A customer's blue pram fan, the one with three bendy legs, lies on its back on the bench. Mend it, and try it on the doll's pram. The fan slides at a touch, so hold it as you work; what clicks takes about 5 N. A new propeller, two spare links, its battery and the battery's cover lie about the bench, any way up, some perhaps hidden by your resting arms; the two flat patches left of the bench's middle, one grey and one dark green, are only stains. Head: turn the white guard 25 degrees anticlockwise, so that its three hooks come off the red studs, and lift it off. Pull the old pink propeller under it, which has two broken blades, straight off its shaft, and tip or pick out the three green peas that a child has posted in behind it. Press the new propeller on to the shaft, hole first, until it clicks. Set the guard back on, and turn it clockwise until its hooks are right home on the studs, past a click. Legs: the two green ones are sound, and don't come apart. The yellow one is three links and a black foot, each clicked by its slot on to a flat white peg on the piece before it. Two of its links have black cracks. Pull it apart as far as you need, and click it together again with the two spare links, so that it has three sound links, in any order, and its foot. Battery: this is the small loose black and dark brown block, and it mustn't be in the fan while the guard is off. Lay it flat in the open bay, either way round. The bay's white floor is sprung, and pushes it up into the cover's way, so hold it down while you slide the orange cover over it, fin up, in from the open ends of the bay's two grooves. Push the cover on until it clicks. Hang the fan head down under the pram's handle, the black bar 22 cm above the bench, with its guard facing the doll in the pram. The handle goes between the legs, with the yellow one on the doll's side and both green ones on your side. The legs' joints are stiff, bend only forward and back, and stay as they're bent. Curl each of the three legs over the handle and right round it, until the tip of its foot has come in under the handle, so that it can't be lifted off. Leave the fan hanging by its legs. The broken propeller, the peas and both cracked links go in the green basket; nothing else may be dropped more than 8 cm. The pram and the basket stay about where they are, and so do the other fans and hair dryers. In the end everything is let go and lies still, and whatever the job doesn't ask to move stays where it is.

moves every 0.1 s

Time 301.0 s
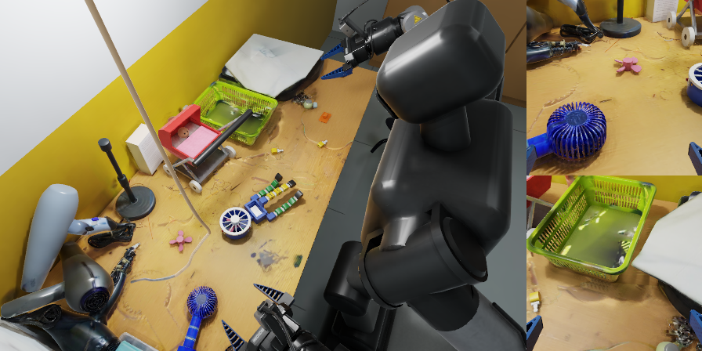C554 R547657473419558508510501600101e643652432 L485690298427527563565500576101e599655256

R499502499e499501500
R494508496499499499500e497503500
R488517491499497499500e495506500
R482524485498495499500e492510499
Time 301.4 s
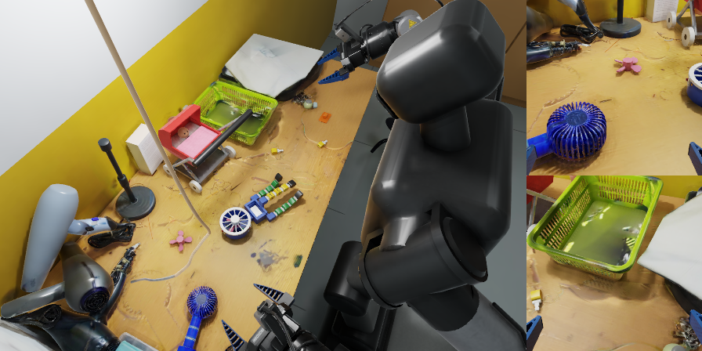C554 R544662470419559505507502600101e642653431 L485690298427527563565500576101e599655256

R477531478497494498500e489513499
R472534472498493498500e486514498
R468537464498491498500e485516498
R465538456498489498500e482517497
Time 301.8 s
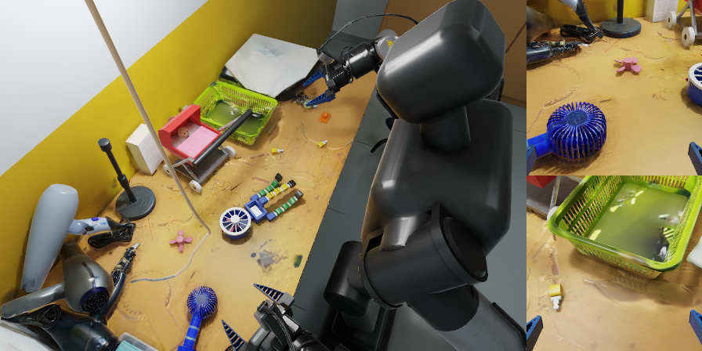C554 R532677459422562495497505600101e636659430 L485690298427527563565500576101e599655256

R463538448498487499500e480518496
R463535441498485500500e479518495
R464532435499485500500e479517495
R466528430500484501500e478516494
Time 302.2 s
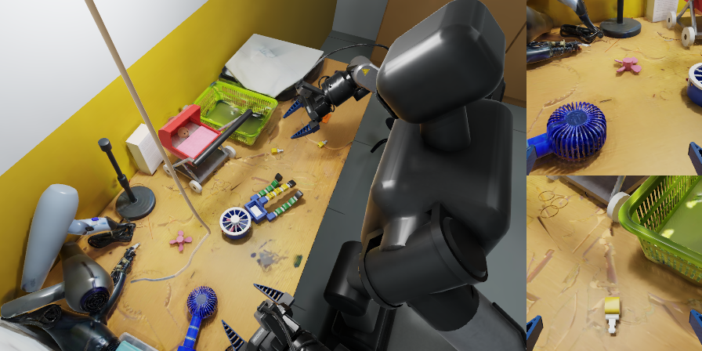C554 R518692435425563479477506597101e628666428 L485690298427527563565500576101e599655256

R470524425499483502500e478515493
R474518425500483502500e478514493
R478513426501484503500e479512493
R482508429501485504500e481511493
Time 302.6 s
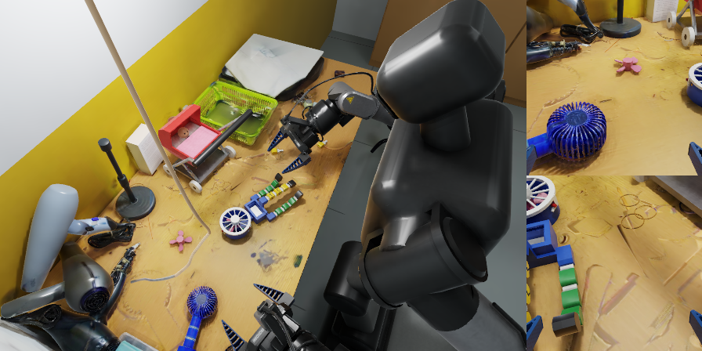C554 R508700406430561463456504590101e620672425 L485690298427527563565500576101e599655256

R488506435500485504500e483509493
R491502443500487504500e485507494
R494501454501490503500e488506495
R497499465500492503500e492504496
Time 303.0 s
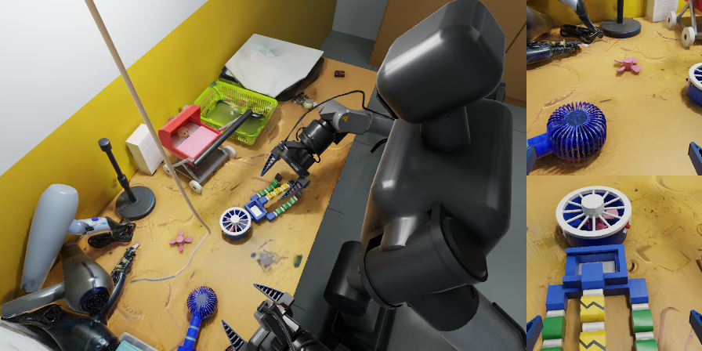C554 R505702385434558452441501581101e614674423 L485690298427527563565500576101e599655256

R498498479500495502500e496502498
R499499491e499501499
R500498497
R500498498
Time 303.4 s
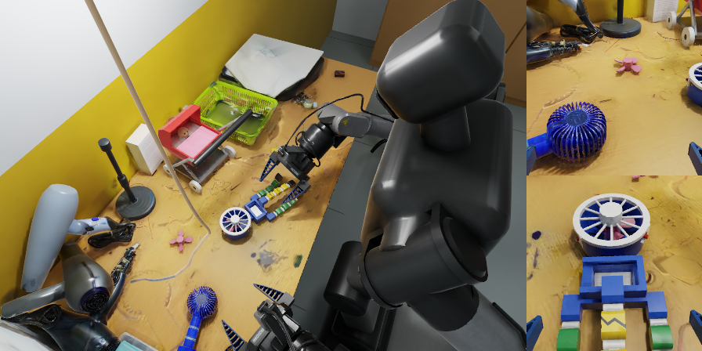C554 R504702381435558450439500579101e613675423 L485690298427527563565500576101e599655256

hold
hold
L500500505501502500500e497502498
L498500518502507500500e488506491
L498499535504515500500e474512483
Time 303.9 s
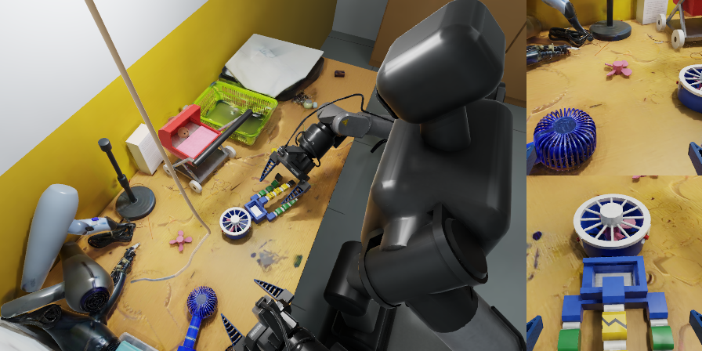C554 R504702381435557450439500579101e613675423 L484690303432526569571498570101e594657254

L499498549505521500500e460516478
L501496557504526500500e448517475
L505495560502530500500e436515475
L507496556499532501500e426510477
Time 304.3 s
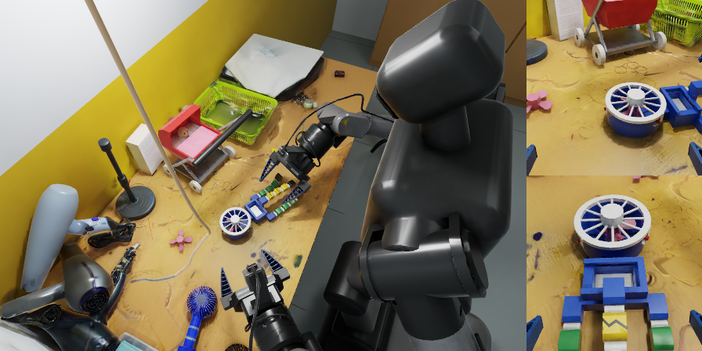C554 R504702381435557450439500579101e613675423 L486689326464523590593495538101e572662244

L508496548495532502500e420503481
L506497536491531503500e419494487
L502498524488528504500e421485492
L495498512486524505500e428477496
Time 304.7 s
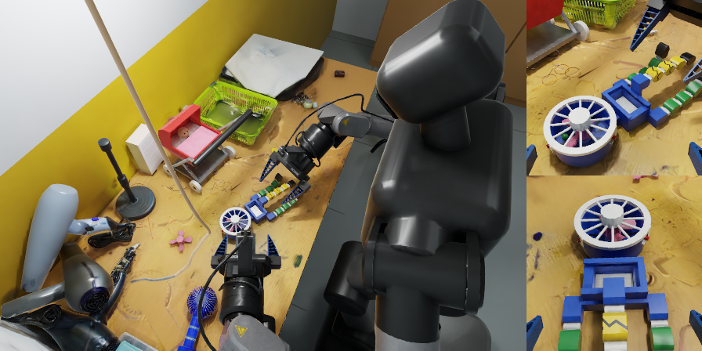C554 R504702381435557450439500579101e613675423 L488688338504536593600501496101e541659239

L490496503485520506500e437471499
L485494496485515506500e448469501
L484493493487510506500e461471502
L486493493490506505500e474477502
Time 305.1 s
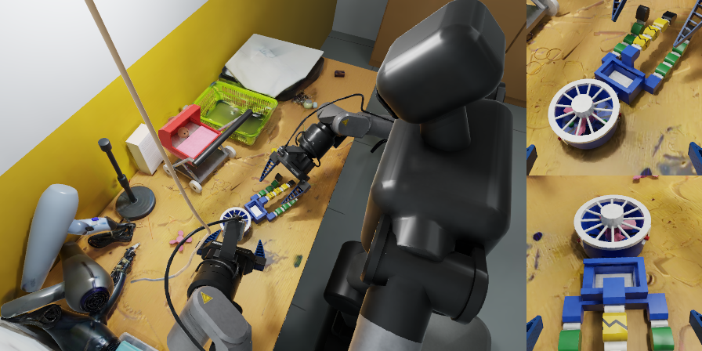C554 R504702381435557450439500579101e613675423 L483686337517555582597506475101e521648239

L492496495494503502500e485486502
L496499498e494494501
hold
hold
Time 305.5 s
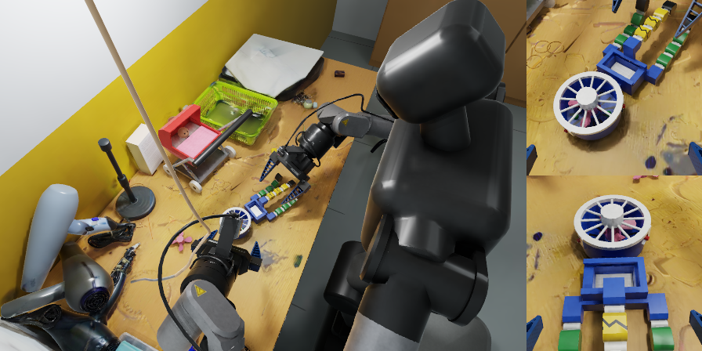C554 R504702381435557450439500579101e613675423 L481685336518558579596506474101e517645239

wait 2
L500501502e498500501
L501502506499502500500e494501505
L503504513499504499500e487502510
L504505520498506498500e482503516
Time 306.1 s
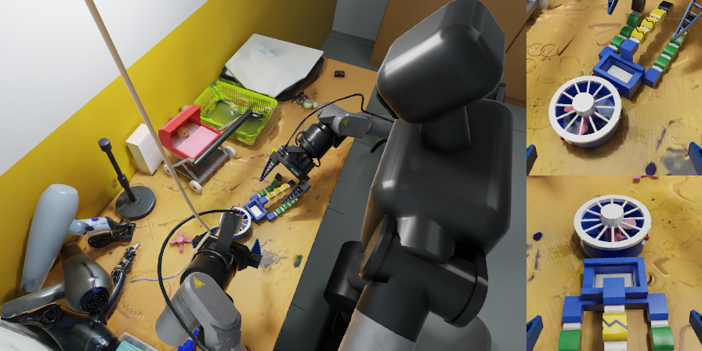C554 R504702381435557450439500579101e613675423 L482687339522559578595505470101e514645242

L505507525497507498500e478502520
L506508528496508499500e475500524
L507510529494509500500e473497527
L507510529493510501500e471493531
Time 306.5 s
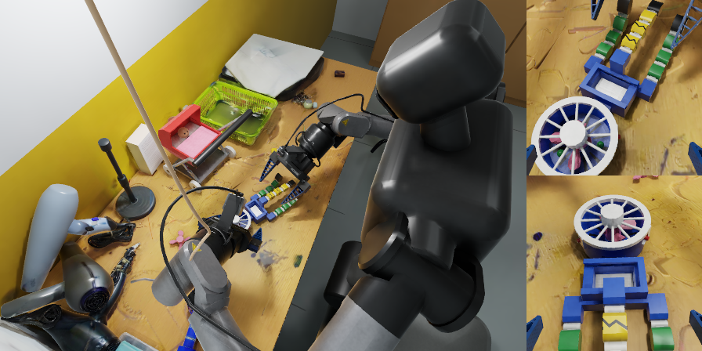C554 R504702381435557450439500579101e613675423 L485691351532564570591500459101e503644253

L506510526491511503500e471489533
L503511523489510505500e473486534
L500510519489510506500e475482534
L496509514488509507500e478479533
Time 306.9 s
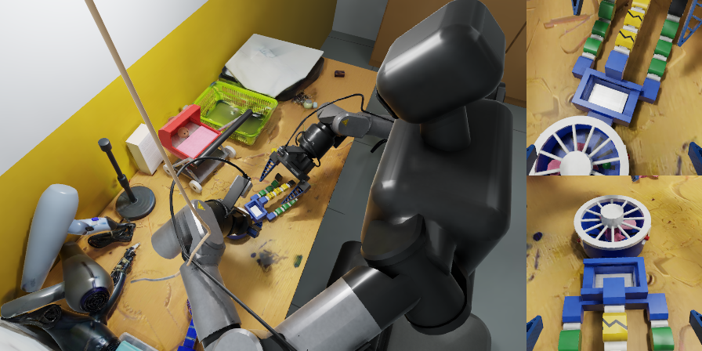C554 R504702381435557450439500579101e613675423 L485695359536576554584498446101e493638266

L491507510488507508500e481477532
L489505507489506509500e485477529
L486503504489505509500e488478525
L487502502491504508500e491481521
